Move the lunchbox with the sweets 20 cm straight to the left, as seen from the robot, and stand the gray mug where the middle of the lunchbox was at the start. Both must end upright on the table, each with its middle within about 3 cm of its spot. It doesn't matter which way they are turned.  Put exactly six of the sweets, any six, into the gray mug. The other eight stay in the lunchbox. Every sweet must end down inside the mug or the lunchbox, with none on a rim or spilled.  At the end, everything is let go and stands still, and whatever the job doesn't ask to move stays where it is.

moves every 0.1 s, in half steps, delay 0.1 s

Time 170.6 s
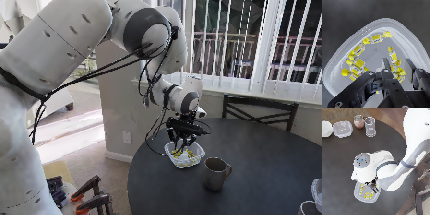C526 R524654453488599501406488533028e484513377

R494546513508496503500
R498538511507496502500
R502532510504498500500
R504526509
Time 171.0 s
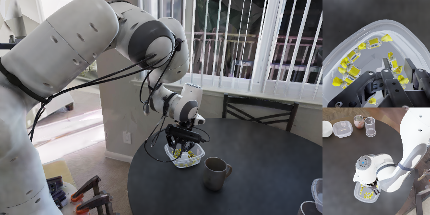C526 R522661453486599502406486532028e486518377

R505522509
R505522509
R507522506
R508522503
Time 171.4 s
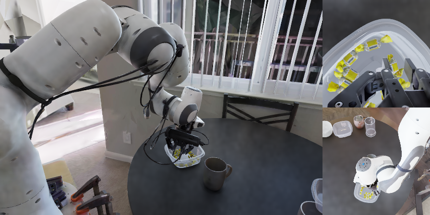C526 R521664454484599503407484532028e487520378

R508518503
R510512503
R510508503
R510504503503496497500
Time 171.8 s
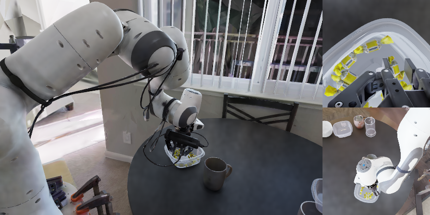C526 R521667454484599503407484532028e487522379

R510502503503496497500
R510502503
R509502501
R509502501
R509502501
R509502501
R509502501
R508502499
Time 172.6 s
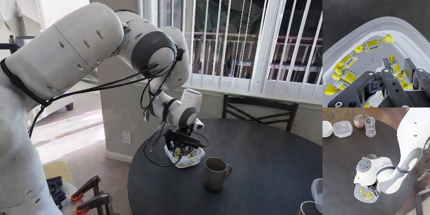C526 R521667455485599504406484531028e487522379

R504502500
hold
hold
R500500500499500498473
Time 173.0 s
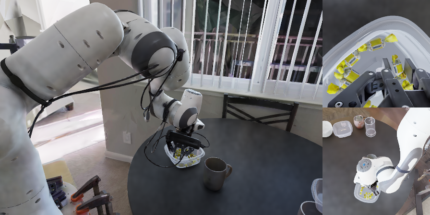C526 R522667455485599504406485530028e488522379

R500500500499500498473
R500500500500500500476
R499500498500500500485
R499500498500500500487
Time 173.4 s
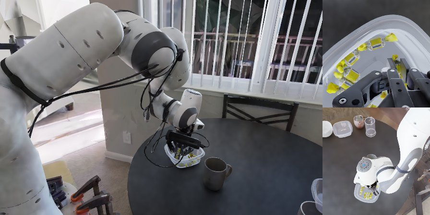C526 R522667455486599504406485530014e487523379

R499500498500500500487
R514498482500500500487
R527496464
R525454465
R518414469
